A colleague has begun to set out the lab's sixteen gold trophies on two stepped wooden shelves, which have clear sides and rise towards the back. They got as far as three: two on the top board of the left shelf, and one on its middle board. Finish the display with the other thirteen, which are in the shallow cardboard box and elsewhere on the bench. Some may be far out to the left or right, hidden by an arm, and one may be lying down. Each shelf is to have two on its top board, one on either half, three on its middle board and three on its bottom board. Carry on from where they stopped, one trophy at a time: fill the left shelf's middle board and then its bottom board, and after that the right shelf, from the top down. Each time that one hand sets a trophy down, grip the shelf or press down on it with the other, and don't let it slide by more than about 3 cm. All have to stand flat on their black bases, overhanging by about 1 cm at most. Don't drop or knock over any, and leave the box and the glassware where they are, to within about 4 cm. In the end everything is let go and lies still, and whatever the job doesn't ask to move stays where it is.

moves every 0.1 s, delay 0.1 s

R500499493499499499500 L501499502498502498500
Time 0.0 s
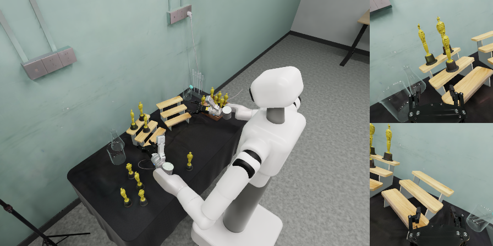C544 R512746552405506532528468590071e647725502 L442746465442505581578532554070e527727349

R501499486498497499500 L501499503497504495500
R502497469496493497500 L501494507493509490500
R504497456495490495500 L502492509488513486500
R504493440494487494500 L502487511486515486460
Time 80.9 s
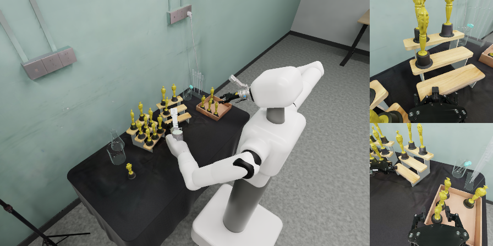C544 R566735556418553523527500596048e678652517 L480760524480537591598500522000e517721390

R504506503e497498502
R503504502
R502501501
hold
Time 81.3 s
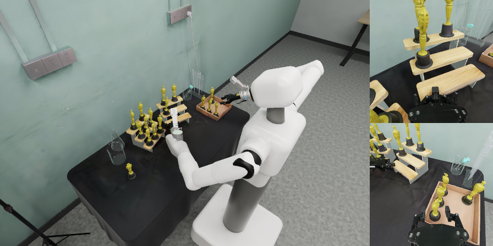C544 R567737557419553523528500596048e678652517 L480760524480537591598500522000e517721390

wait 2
R501505501
R502510502
R500518502
R498524502
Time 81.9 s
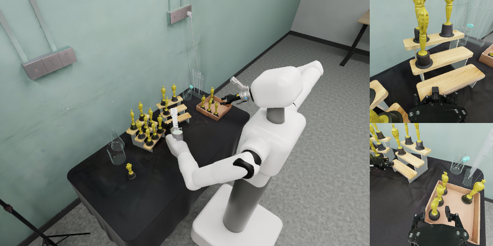C544 R568739558419553523528500596048e677654518 L480760524480537591598500522000e517721390

R488524504
R480522507
R476516507
R478512507
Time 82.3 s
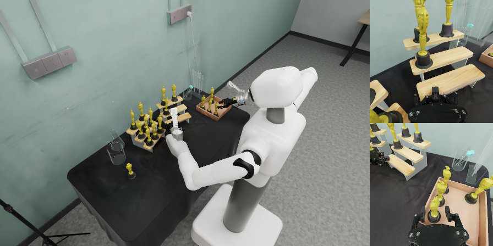C544 R563749560419554523528500596048e676665521 L480760524480537591598500522000e517721390

R484507506501501502494
R490504504501501502494
R495501502500500501460
R498498502500500500460
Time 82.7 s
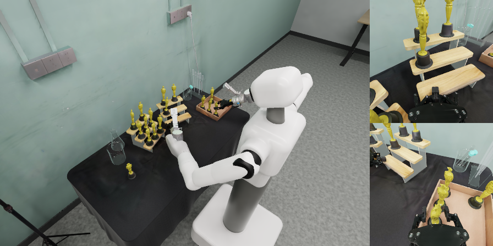C544 R558752561419553524528500596037e674673522 L480760524480537591598500522000e517721390

R499497502500500500471
R498497501500500500473
R499498501501500500473
R499498501501500501473
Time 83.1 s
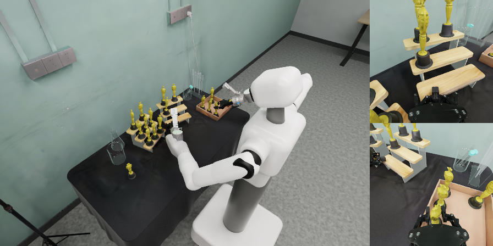C544 R558752561419554524528500596028e674674522 L480760524480537591598500522000e517721390

hold
hold
hold
R500494501
R500487501
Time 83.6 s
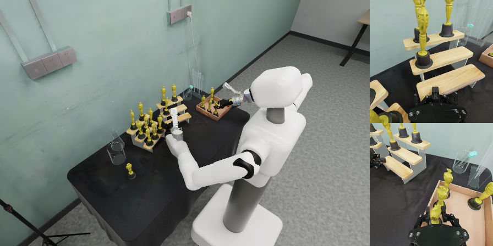C544 R558752562419553524528500596028e674673522 L480760524480537591598500522000e517721390

R498472502500498499490
R497463501500497499490
R487461494501497500490
R478468484500497499490
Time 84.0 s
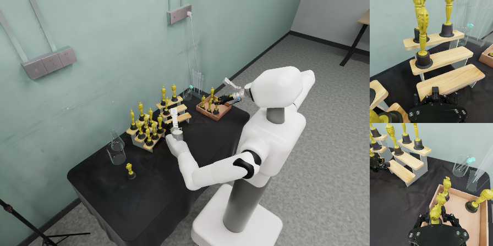C544 R557742561419555522526500597028e675669521 L480760524480537591598500522000e517721390

R459472477499496500490
R444474476500495502490
R433475478500494504490
R429475483499494504490
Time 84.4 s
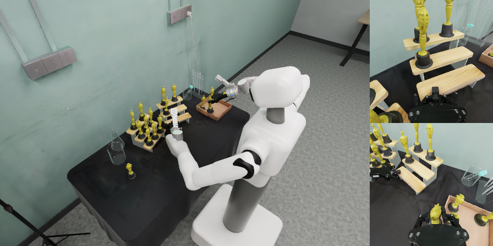C544 R542734553420557517520500598028e669678523 L480760524480537591598500522000e517721390

R427476489499495505490
R425476491500495505490
R426479491499495504490
R427479492499495504490
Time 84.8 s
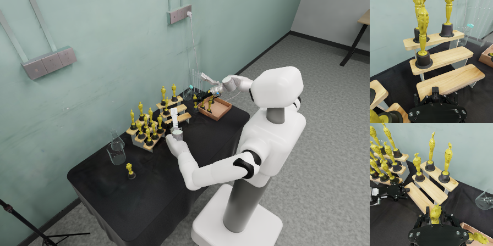C544 R515727548417555511514501599028e647695527 L480760524480537591598500522000e517721390

R433482494500495503490
R438485496500495502490
R450491499500496502490
R460496500500498502490e460498494
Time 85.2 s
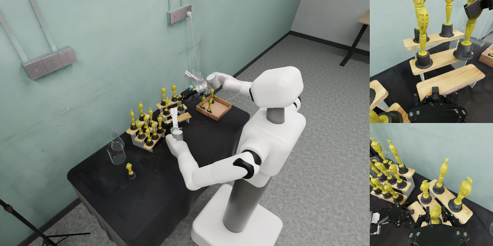C544 R490723546416553505507501600028e624698527 L480760524480537591598500522000e517721390

R476502502e475501494
R486505500
R494503502
R498501500
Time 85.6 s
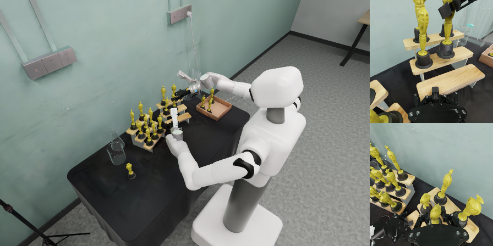C544 R482724547415553504506501600028e614697526 L480760524480537591598500522000e517721390

R499498500
hold
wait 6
R499504501 L501502499
R498509502 L501504498
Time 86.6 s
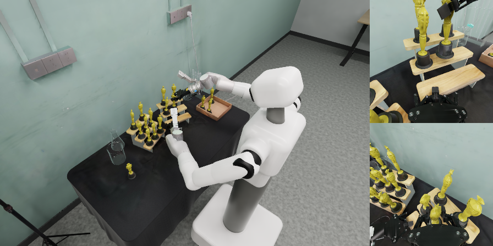C544 R481724547415552504506501600028e614697525 L480760524480537591598500522000e517721390

R499512502 L501504499
R499514502 L501503499
R500512501 L501503499
R501510499 L501503499
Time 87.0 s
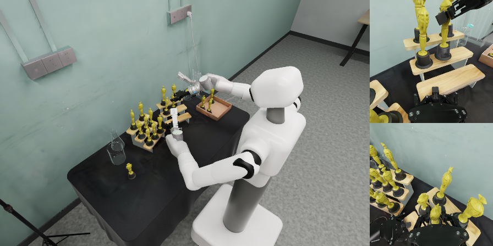C544 R480727548415552504506501600028e613698525 L480760524480537591598500522000e517721390

R500505499500499500521 L501503499
R500504499500499500521 L501503499
R501503500500500499518 L501503499
R501502500500500499505 L501503499
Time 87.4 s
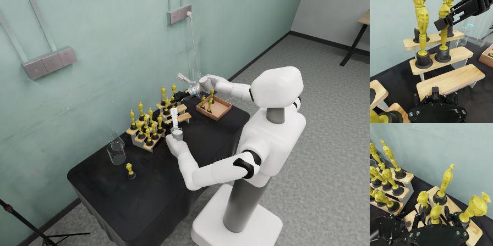C544 R480729548414552503505501600046e613698525 L480760524480537591598500522000e517721390

L501503499
L501503499
L501503499
L501503499
L501503499
L501503499
L501503499
R506499499 L501503499
R513499499 L501503499
R530500506500502500500 L501503499
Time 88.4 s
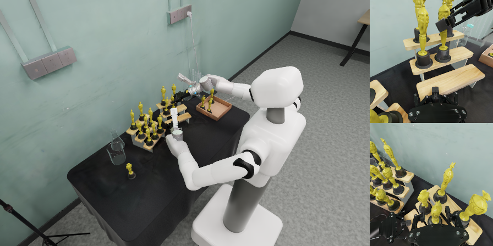C544 R482728547415552503504501600048e616698525 L480760524480537591598500522000e517721390

R544501512500504500500 L501503499
R555503523500506500500 L501503499
R561506529500506499500 L501503499
R563507536500507499500 L501503499
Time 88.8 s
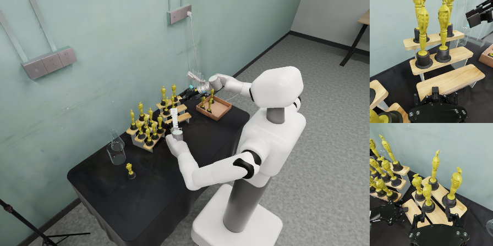C544 R499728553415552508510501600048e631698527 L480760524480537591598500522000e517721390

R561506537500508499500 L501503499
R560507538501508499500 L501503499
R560507538501508499500 L501503499
R560508538500508498500 L501503499
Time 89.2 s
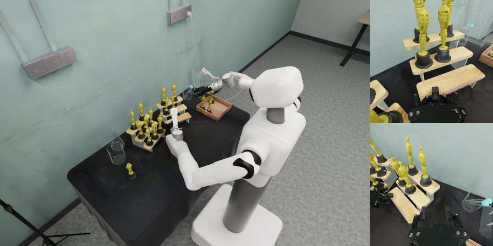C544 R522729569416551517520501598048e650693527 L480760524480537591598500522000e517721390

R559508539500508498500 L501503499
R558508540501508499500 L501502499
R559509541501509498500 L500500500
R554510538500508498500
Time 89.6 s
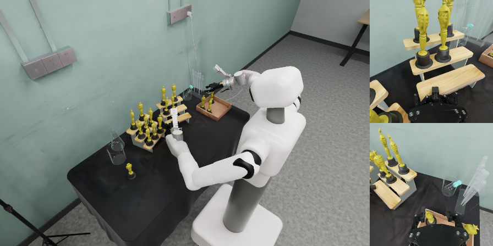C544 R544731585418552526530501595048e663685525 L480760524480537591598500522000e517721390

R548509535500507499500
R538509529500505499500
R530510524500504499500
R517509515500503499500
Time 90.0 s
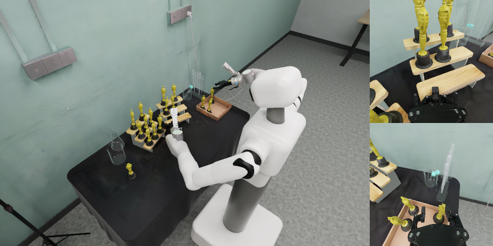C544 R560734598421552532538500592048e668680524 L481760524480537591598500522000e517721390

R508509509
R502505503e499508499
R500502501
R500503499
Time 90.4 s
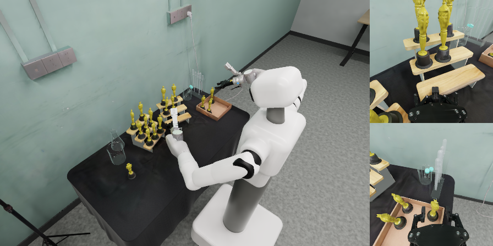C544 R563736602422553534540500592048e668681524 L481760524480537591598500522000e517721390

R501503499
hold
hold
R501505500
R502510500
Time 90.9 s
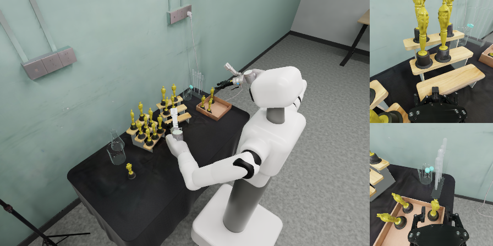C544 R563737601422553534540500592048e668682524 L480760524480537591598500522000e517721390

R500519500
R499526500
R489526503
R480522508
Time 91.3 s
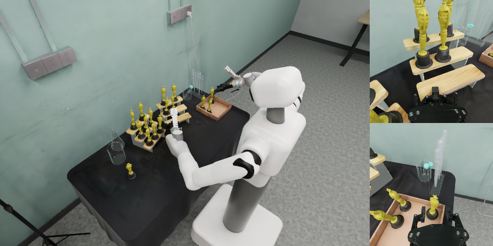C544 R563744602423553534540499592048e666686524 L480760524480537591598500522000e517721390

R475515509
R476510509
R483507507500501501494
R489504504500501501494
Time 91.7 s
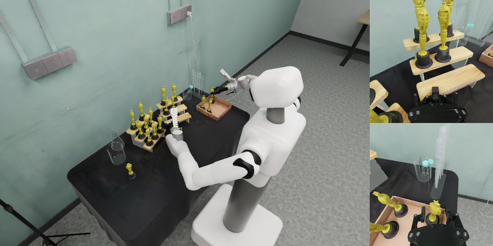C544 R556751605423554534540500592048e657694525 L480760524480537591598500522000e517721390

R495501502500500501460
R497499501500500501460
R498498501500500500470
R498498500500500500473
